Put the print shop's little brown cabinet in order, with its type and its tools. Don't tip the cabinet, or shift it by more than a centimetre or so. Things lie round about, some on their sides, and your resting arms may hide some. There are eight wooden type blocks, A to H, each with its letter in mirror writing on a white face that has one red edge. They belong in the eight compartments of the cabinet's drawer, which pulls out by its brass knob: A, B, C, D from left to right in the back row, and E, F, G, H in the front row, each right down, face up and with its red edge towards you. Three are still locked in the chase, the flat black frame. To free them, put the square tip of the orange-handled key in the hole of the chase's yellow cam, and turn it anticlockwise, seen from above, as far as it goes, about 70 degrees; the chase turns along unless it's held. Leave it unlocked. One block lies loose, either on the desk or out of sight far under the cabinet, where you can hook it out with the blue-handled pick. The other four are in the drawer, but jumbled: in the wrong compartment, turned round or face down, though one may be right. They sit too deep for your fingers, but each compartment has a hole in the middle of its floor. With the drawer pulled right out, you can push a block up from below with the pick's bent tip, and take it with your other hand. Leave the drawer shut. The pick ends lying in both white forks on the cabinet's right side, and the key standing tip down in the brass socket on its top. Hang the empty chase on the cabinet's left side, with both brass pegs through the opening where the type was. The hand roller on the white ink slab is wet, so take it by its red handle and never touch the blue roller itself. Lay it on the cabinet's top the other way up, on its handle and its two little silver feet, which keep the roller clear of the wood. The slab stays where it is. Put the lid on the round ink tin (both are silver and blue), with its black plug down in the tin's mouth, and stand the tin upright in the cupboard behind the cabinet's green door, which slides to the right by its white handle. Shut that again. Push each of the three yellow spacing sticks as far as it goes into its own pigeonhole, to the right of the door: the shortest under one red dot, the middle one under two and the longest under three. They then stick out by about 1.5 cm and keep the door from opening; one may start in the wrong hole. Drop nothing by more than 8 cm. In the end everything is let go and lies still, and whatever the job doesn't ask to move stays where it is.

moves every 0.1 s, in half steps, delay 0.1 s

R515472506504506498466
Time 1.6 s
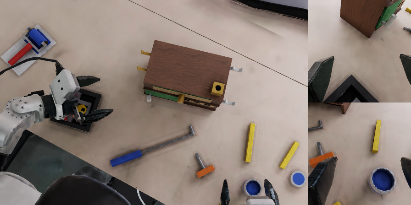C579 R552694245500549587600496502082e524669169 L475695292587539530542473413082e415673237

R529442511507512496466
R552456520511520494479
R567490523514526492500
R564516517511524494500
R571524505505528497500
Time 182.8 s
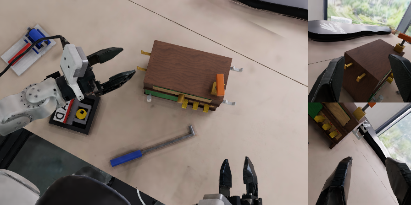C579 R542675257501514599565424510044e527665168 L486665303586506550550472418054e408655255

R474514519498482476500 L424502514506474506500
R474516519498482476500 L424500512509474509500
R475516521498484476500 L422504508509476513500
R477516520498484476500 L424506507508478514500
R475518521495482475500 L424506507510478518500e488484449
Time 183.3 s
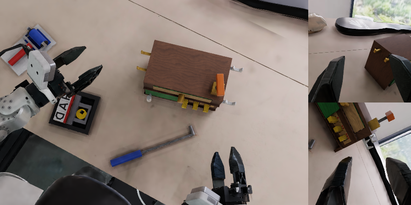C579 R536678261491516598547414518044e531667171 L468668305574512566567479429054e402649244

R474518523497482474500 L422510504511478519500e490486448
R478518521496484477500 L428514503507480521500
R478520521496484477500 L429518500506482524500
R476522522495482475500 L423520501507480526500
R476520522496482477500 L428520501506482524500
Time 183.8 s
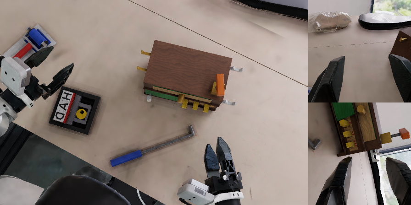C579 R532681266482521596527407525044e535668176 L452671306560518578580493440054e400646236

R475526525496480472500 L457512501503490514500
R472528529496478468500 L481506499501496506500
R468534533496476463500 L492506498
R468536533494474464500 L494506497
R466540534493474463500 L495508496
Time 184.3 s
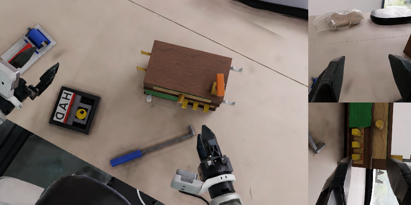C579 R526686271473528592501404529044e538670183 L447671306556518581582499443054e400645232

R468538533495476466500 L495506496
R477530524496484477500 L495506496
R483526519497490486500 L496504497
R486520519499492489500
R486518521500494491500
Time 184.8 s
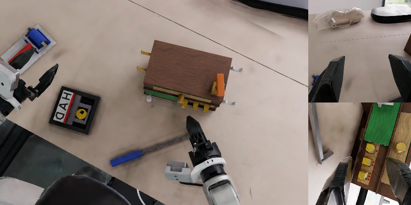C579 R521693277467537587478407531044e541672191 L447672306555520581583499444054e400645232

R490514519501494493500
R489512517502494495500
R491508516503496496500
R491508516503496496500
R491506516503496496500
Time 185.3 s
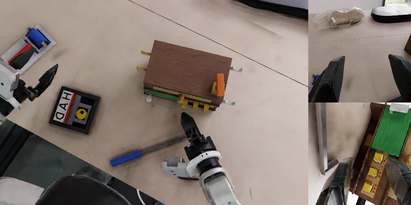C579 R519697279466540585472409531044e540673195 L447672306555520581583499444054e400644232

R493502515
R492498511
R494494510
R496490509
R496490509
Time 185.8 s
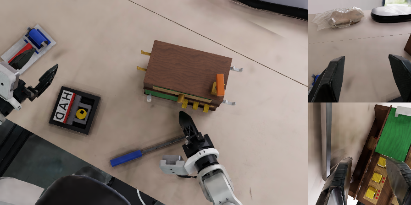C579 R518699280465541584470410531044e540674196 L447672306555520581583500444054e400644232

R496490509
R497494506
R499496503
hold
hold
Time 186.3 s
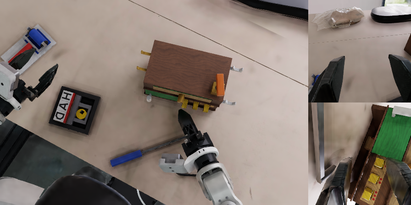C579 R518698281465540585470409530044e541674196 L447672306555520581583500444054e400644232

R513488477489504504493
R526478452477508508493
R528472443475508509495
R525468441473508513500
R526468435467508514500
R518476454476506511500
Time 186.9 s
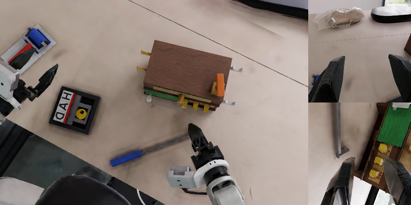C579 R524694269467555577477416550037e544668190 L447672306555520581583500444054e400644232

R507482467474502512500
R501492468468500513500
R495498466459496513500
R489500472458496514500
R481508478456492515500
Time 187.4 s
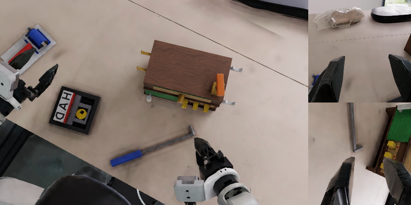C579 R525691263462567564483427566037e548662188 L447672306555520581583500444054e400644232

R475516479454492516500
R470520482453490514500
R463520482453490514500
R451518481453490510500
R441518480452490508500
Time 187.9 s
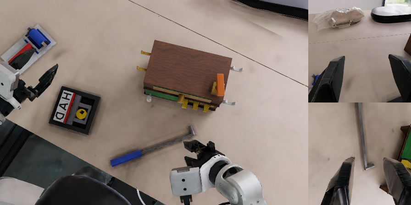C579 R518693261451578538483448584037e550662199 L447672306555520581583500444054e400644232

R428514480455488504500
R422510479458486502500
R438508482468490499500e496494559
R441510484470492496500e495488562
R436510483470492496500
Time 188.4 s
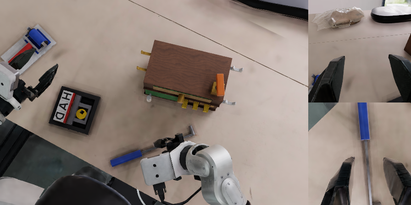C579 R502694259446584511476472593037e548665214 L447672306555520581583500444054e400644232

R430508484472490499500
R451508486478494498500
R466512491482496496500e490484540
R473516497486498496500e492480536
R472518495487498498500
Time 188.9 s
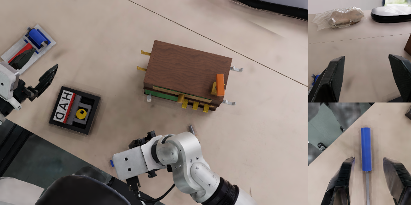C579 R489695257448585493468488594037e544664226 L447672306555520581583500444054e400644232

R476518493490500499500
R481512499493500499500
R487508500
R488506502497498499500e494488519
R488506502496498497500e495486521
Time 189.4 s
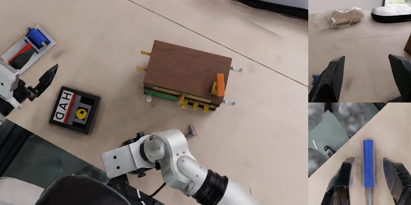C579 R485698256447584488468493594037e542663230 L447672306555520581583500444054e400644232

R485506501
R488508500
R495502503
R500500504
R500498504
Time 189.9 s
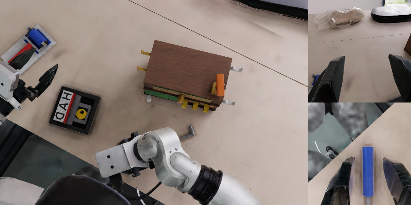C579 R482699255448584485466496594037e541662233 L447672306555520581583500444054e400644232

R500498504
R500498504
R501498506
R500498504
R500498504
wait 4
R497510499498498501500
R494520497
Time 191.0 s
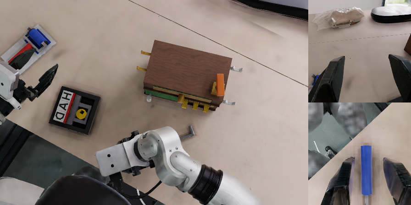C579 R483699256448584486467495594037e540662233 L447672306555520581583500444054e400644232

R494524494
R497520495
R498516496
R497518495
R494520494
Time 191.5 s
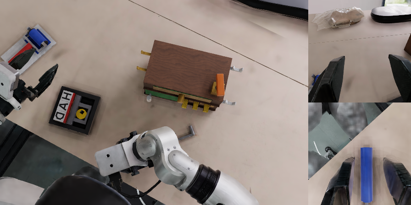C579 R482702256448584485466496594037e540663232 L447672306555520581583500444054e400644232

R494522494
R495518496
R500512496
R500506496
R500506496
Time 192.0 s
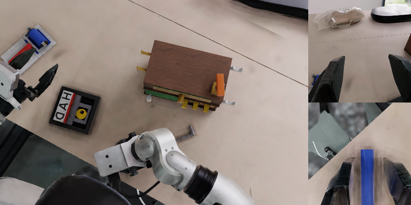C579 R481705256448584485466495594037e539664232 L447672306555520581583500444054e400644232

R500506496
R500504496
R500502496
hold
hold
hold
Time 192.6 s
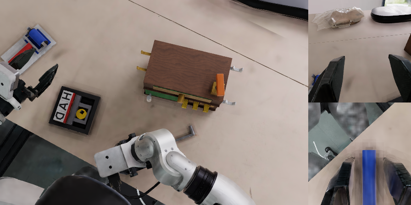C579 R481705255448584485466496594037e539665232 L447672306555520581583500444054e400644232

hold
hold
R500500500500498500463
R500500500500498500463
R500500500500498500478
R501500502500500500485
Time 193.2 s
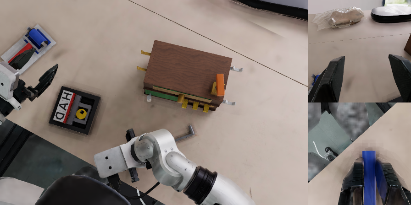C579 R481705255448584485465496594016e539665232 L447672306555520581583500444054e400644232

R501500502500500500485
R501500502500500500485
R501488502
R501476502
R501460502502502504490
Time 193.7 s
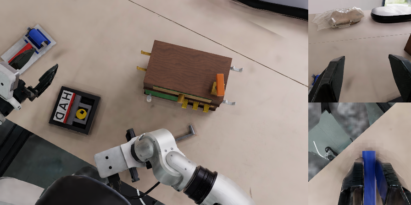C579 R481705255448584485465496594016e539664232 L447672306555520581583500444054e400644232

R500450500501502506490
R509430504502506520490
R515412507505510534490
R521404509507512542490
R517402507509512545490
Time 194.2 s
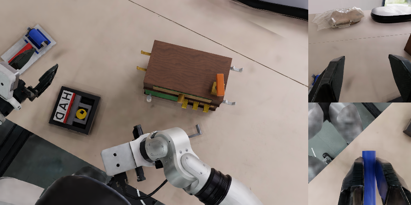C579 R484693256438578489472491595016e543662229 L447672306555520581583500444054e400644232

R518406508512512546490
R521410509512514546490e529492452
R522416511513514545490e524492453
R522422511514516542490
R523430513516518541490
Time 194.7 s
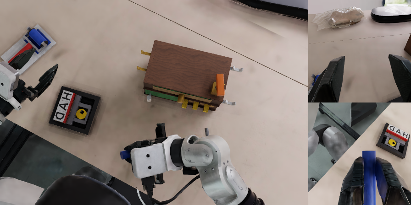C579 R489675258417555502488478597016e549661218 L447672306555520581583500444054e400644232

R527436515519522540490
R529444516520524537490
R531450515524526535490
R533460514524526532490
R533468514525526529490
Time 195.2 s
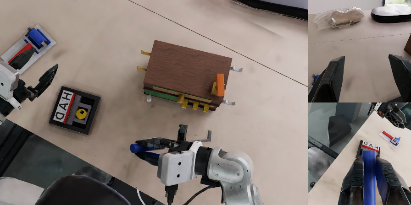C579 R495665261407529523513465593016e549665207 L447672306555520581583500444054e400644232

R524478510520518519490
R521484509518518515490
R521490509517518514490
R521494509517518514490
R513494507514512508490
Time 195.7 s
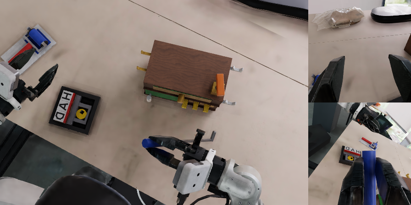C579 R501662263409512540532457584016e546669200 L447672306555520581583500444054e400644232

R512496505513512507490
R514498504511512508490
R516500505512514509490
R516498505515516510490
R511498503511510508490
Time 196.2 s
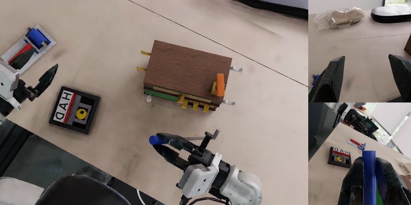C579 R504662265414501551544452576016e543672196 L447672306555520581583500444054e400644232

R507498501506506503490
hold
hold
hold
hold
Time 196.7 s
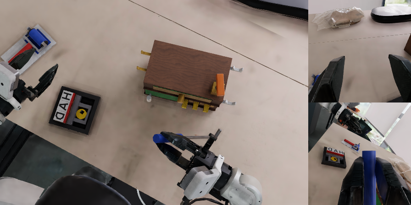C579 R505662265416499554547450573016e541673195 L447672306555520581583500444054e400644232

hold
hold
hold
hold
hold
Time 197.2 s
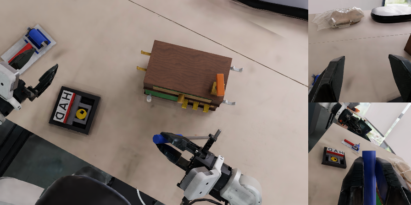C579 R505662265416499554547450573016e541673195 L447672306555520581583500444054e400645232

hold
L511498487507512496476
L524494473513526491477
L532494462518534488486
L534496458521538488500
L537496459519538489500
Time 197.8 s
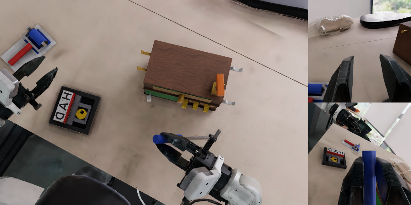C579 R505662265415498553547451573016e541673195 L450671302567510574574500433032e401648231

L539498458519538489500
L543500458518538490500
L546502459519540492500
L550502459517540493500
L551502460515540494500
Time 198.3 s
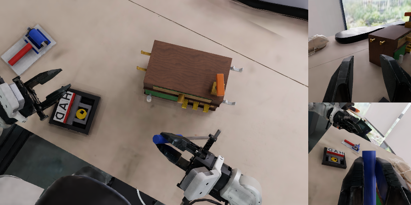C579 R505662265415499553547451573016e541673195 L459669294585494552552507415032e403655232

L551504460516540496500
L552504462517540498500
L552506462515540499500
L554506461515542499500
L553506464516542500500
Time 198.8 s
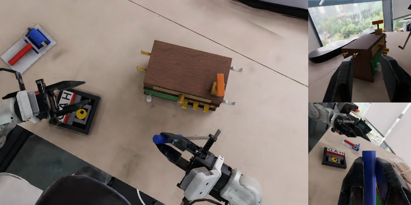C579 R505662265415499553547451573016e541673195 L470669287596486524526518405032e406662239

L554506466516540500500
L554506466515540503500
L556506465515540503500
L557508467516540505500
L561510469516540505500
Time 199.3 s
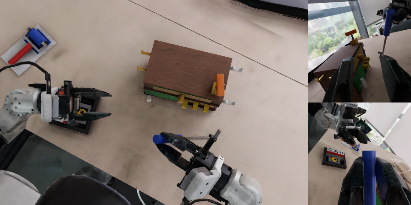C579 R505662265415498553547451573016e541673195 L482669280599485492497532405032e412667248

L561510469517540507500
L562510471518540508500
L561512469518538508500
L556512474516536509500
L540510478511526508500
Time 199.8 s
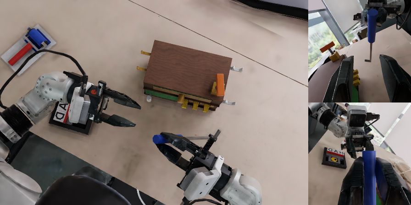C579 R505662265415498553547451573016e541673195 L496670274591492460468546417032e422671259

L533508482508518507500
L531504481505514504500
L532500483505512502500
L526500486505510502500
L523500488505508502500
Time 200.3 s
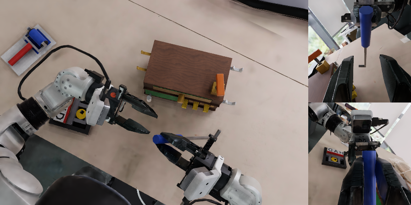C579 R505662265415498553547451573016e541673195 L502671271588497452459548422032e428673263

L519498489505508502500
L519496489503508501500
L520496491503508501500e522506506
L518496490503508501500
L513496495504504500500
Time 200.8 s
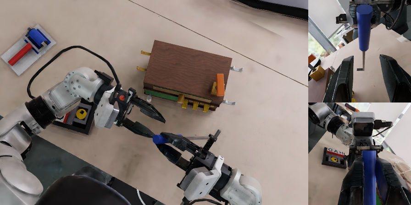C579 R505662265415498553547451573016e541673195 L505671269586499448455549425032e431673265

L506494499
L506492499
L504490500
L504492500
L504490500
L504492498
